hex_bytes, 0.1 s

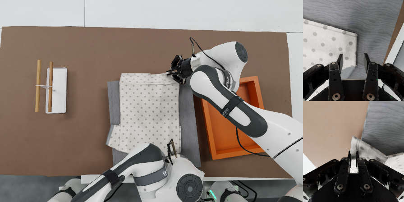R 95 779 203, -55 83 3, 15 13 -98, 12. L 99 763 -182, 0 100 -1, 24 -1 -97, 44. Camera 884, 1 100 9, 100 -1 0

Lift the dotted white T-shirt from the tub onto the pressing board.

800800800800800800FFE7FC7FF8228008008007EA
